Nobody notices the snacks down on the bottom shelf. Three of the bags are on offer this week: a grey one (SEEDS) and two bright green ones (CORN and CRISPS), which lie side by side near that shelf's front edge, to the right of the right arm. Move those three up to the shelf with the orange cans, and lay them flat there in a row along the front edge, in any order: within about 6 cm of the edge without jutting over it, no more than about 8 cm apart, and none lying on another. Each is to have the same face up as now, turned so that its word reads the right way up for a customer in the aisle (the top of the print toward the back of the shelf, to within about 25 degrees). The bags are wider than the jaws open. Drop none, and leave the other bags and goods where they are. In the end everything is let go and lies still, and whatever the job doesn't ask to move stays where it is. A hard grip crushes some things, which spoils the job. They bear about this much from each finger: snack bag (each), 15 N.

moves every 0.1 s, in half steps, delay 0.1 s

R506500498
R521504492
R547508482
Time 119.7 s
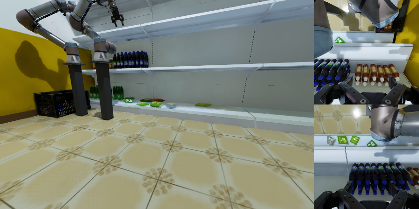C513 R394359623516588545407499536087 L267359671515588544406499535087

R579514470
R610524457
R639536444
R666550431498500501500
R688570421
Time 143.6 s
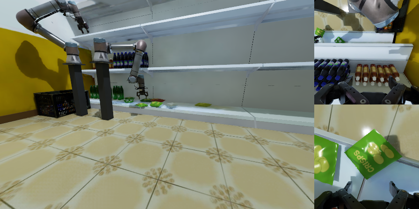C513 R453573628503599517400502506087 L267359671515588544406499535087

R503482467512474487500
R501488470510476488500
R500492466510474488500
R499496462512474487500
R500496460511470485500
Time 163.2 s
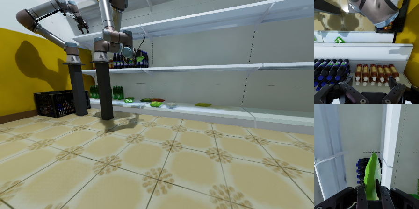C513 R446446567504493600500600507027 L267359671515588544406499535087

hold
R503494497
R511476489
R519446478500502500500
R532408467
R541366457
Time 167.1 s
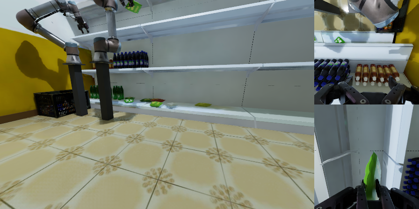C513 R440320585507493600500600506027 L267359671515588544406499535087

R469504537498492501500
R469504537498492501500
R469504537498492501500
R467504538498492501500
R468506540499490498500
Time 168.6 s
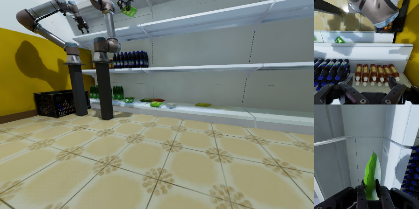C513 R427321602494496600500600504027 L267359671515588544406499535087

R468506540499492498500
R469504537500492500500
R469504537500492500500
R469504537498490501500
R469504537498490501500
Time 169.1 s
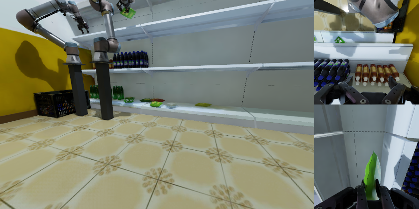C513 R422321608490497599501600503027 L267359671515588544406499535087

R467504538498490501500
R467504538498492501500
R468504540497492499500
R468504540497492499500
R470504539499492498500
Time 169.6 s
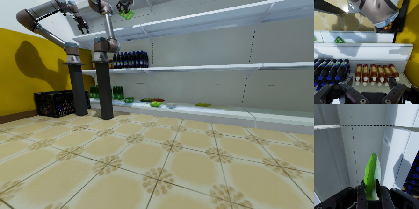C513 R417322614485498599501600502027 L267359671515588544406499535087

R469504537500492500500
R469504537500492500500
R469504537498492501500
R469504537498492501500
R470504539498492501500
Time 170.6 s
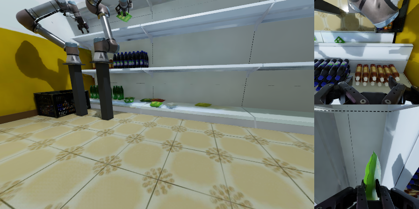C513 R408323625477500597501600500027 L267359671515588544406499535087

R469504537500492500500
R470504539497492499500
R470504539497492499500
R468504540497492499500
R469504537498492501500
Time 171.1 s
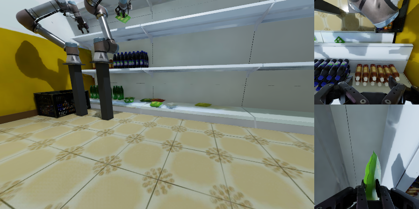C513 R403323631473501596501600500027 L267359671515588544406499535087

R469504537498492501500
R469504537498492501500
R469504537498492501500
R469504537500492500500
R469504537499492498500
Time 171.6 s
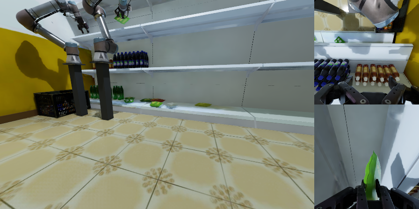C513 R398324637469502595501600499027 L267359671515588544406499535087

R470504539499490498500
R470504539497490499500
R470504539497490499500
R469504537498492501500
R469504537498492501500
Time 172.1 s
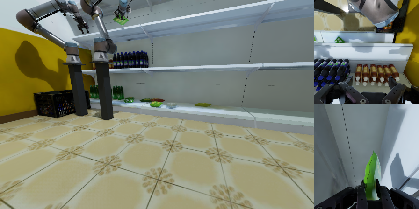C513 R393324643464503593502600498027 L267359671515588544406499535087

R469504537498492501500
R469504537498492501500
R470504539498492501500
R470504539497492499500
R470504539497492499500
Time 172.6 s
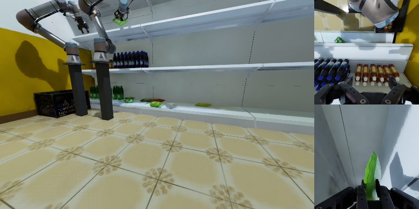C513 R389324648461503592502600497027 L267359671515588544406499535087

R470504539499492498500
R469504537499492498500
R469504537499492498500
R469504537498492501500
R469504537498492501500
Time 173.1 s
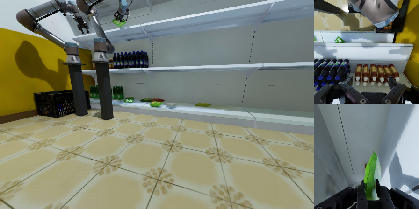C513 R384325654457504590503600497027 L267359671515588544406499535087

R472504538498492501500
R472504538498492501500
R472504538497492499500
R470504539497492499500
R471504537497492499500
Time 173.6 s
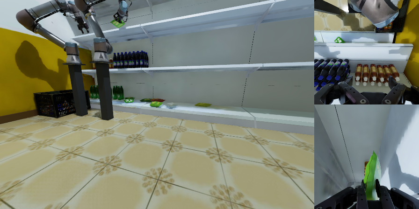C513 R380325660453505588503600496027 L267359671515588544406499535087

R478502527500494500500
R480502527500494500500
R481502524
R482502526500494500500
R481502524
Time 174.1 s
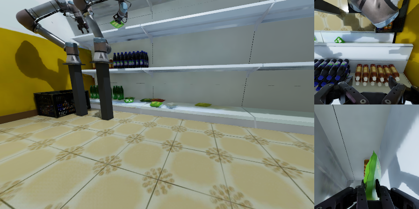C513 R376326664450505586503600495027 L267359671515588544406499535087

R483502523497494499500
R482502522
R484502521
R485502518
R489502517500496500500
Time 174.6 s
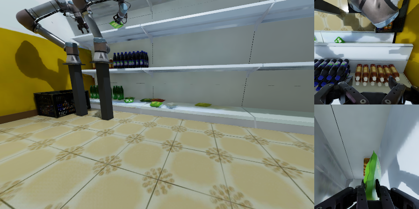C513 R373326667448506585503600495027 L267359671515588544406499535087

R490502514
R490502514
R492500514
R493500511
R493500511500498500500
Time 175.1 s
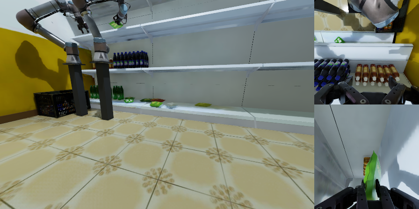C513 R371326670447506584503600495027 L267359671515588544406499535087

R495500508
R495502508
R496502508
R496502508500498500500
R496502508
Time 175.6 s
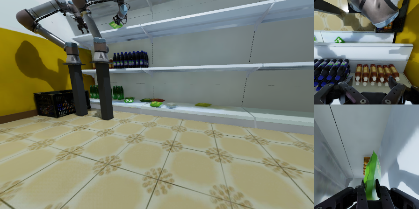C513 R370326671446506584503600495027 L267359671515588544406499535087

R496502508
R496500508
R496500506497498499500
R496500506
R496500506
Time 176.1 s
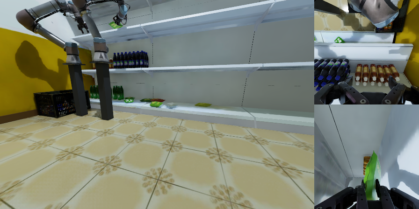C513 R369326672445507583503600494027 L267359671515588544406499535087

R496500506
R498500505
hold
hold
hold
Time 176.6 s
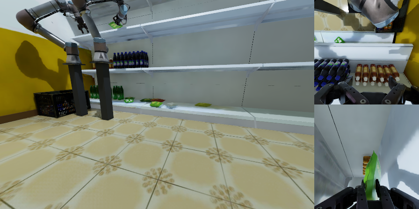C513 R369327673445507583504600494027 L267359671515588544406499535087

hold
hold
R498506505497498497500
R493510511492498495500
R490512514488500492500
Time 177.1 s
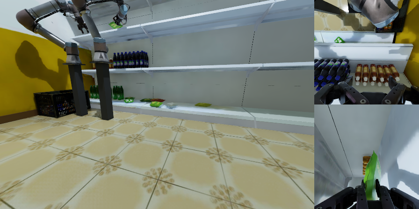C513 R369327673445508583505600493027 L267359671515588544406499535087

R487514518486500490500
R487514518486500490500
R489512515486500490500
R490512514486500492500
R491510510489500493500
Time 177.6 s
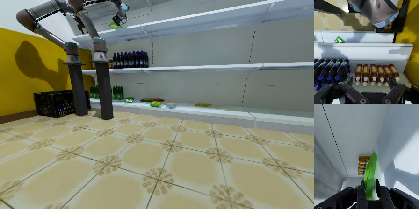C513 R367328675445516582509599486027 L267359671515588544406499535087

R493510509489500493500
R494512507486500492500
R494512507486500490500
R496512506486500490500
R496512506486500490500
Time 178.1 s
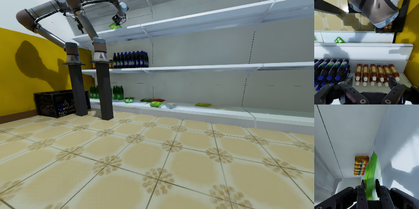C513 R366330677446524581513597480027 L267359671515588544406499535087

R495512504486500492500
R495512504486500492500
R497510503489500493500
R497510503492500495500
R498510501491500493500
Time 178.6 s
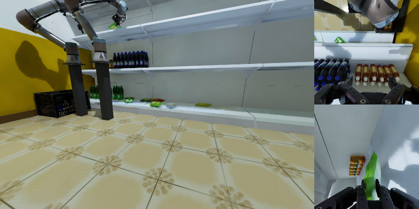C513 R366331678447532579518595474027 L267359671515588544406499535087

R498510501489500493500
R500510500486500492500
R500512500486500490500
R499512498486500490500
R499510498486500490500
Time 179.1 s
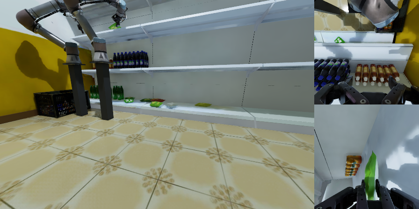C513 R365333678448538577521592468027 L267359671515588544406499535087

R501510497486500490500
R501510497486500492500
R502508499489500493500
R502506499494500496500
hold
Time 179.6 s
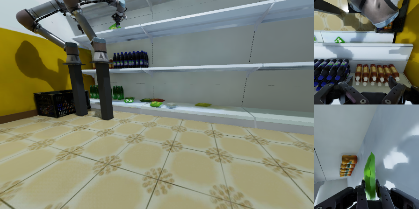C513 R365334678450546574525589462027 L267359671515588544406499535087

hold
R500502500499500498540
R500502500498500501540
R500502500498500501540
R499502498498500501540
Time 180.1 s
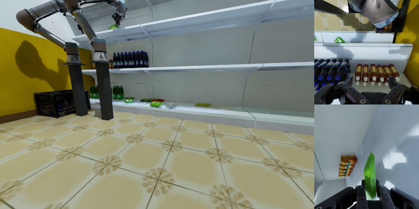C513 R366334678451547573526588461032 L267359671515588544406499535087

R500502500500500500540
R500500500500500500536
R500500500500500500522
R500500500500500500521
R500500500500500500513
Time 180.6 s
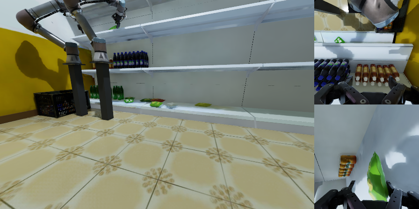C513 R366334678451547573526588461079 L267359671515588544406499535087

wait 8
R499508498
R499514498
R499520498
R500524500
R507518491
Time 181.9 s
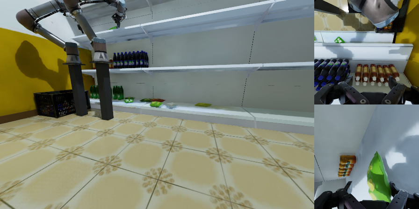C513 R365335678450547573526588461087 L267359671515588544406499535087

R514512480
R521506471
R523500464
R526496460
R526494460
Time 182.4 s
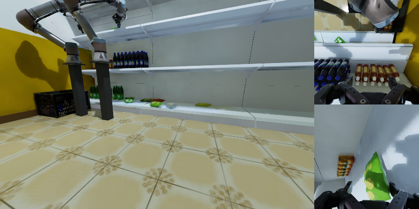C513 R368337675450547573526588461087 L267359671515588544406499535087

R525486463497500499500
R522478468494500496500
R519468471492500495500
R516464475489500493500
R515462477489500493500
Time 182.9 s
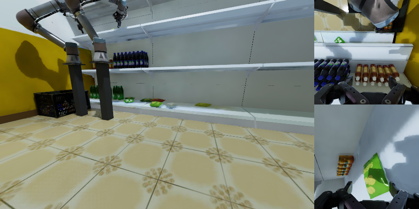C513 R371334670451549572527587460087 L267359671515588544406499535087

R514460480489500493500
R513458482488500492500
R511458483488500492500
R511456483488502492500
R509456484486502492500
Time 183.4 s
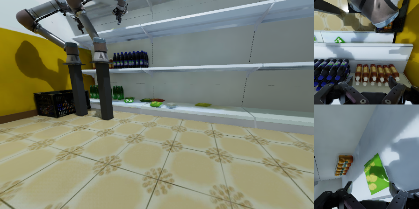C513 R373328667453555569531584455087 L267359671515588544406499535087

R509454484486502492500
R510460486489500493500
R507470491492500495500
R504482494494500496500
R503490497
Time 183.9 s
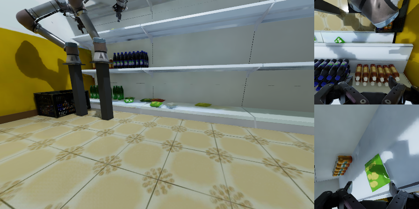C513 R374322665456561566534580450087 L267359671515588544406499535087

R501496497
hold
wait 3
R508502493499504503500
R517504483497510503500
R525506476496514506500
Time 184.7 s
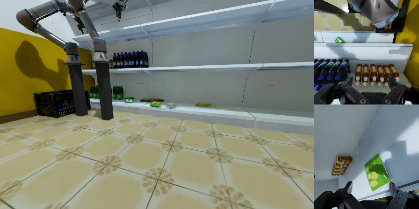C513 R375321664457562566534579448087 L267359671515588544406499535087

R529508470494518507500
R530510467495520508500
R529510470494518507500
R529510468495518508500
R529510468494518507500
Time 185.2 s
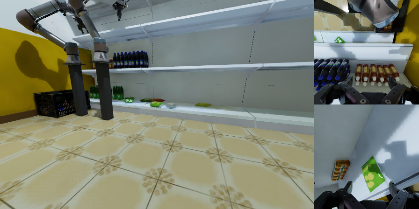C513 R380322659461562568526578443087 L267359671515588544406499535087

R530510467495520508500
R532512467495520508500
R532512467495522508500
R529510470496518506500
R529510468494518507500
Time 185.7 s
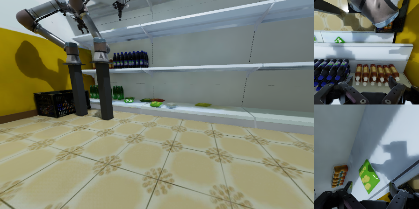C513 R384324655465563570518577439087 L267359671515588544406499535087

R530510467494518507500
R530510467494520507500
R532512467495522508500
R534512466495522508500
R529510470496520508500
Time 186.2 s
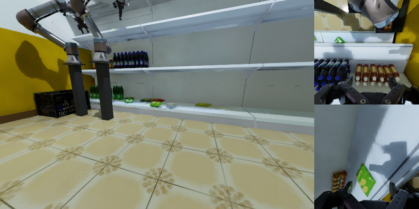C513 R389325650470564571509576436087 L267359671515588544406499535087

R529510468495518508500
R529510468494518507500
R530510467494520507500
R532510467494520507500
R533510464495522508500
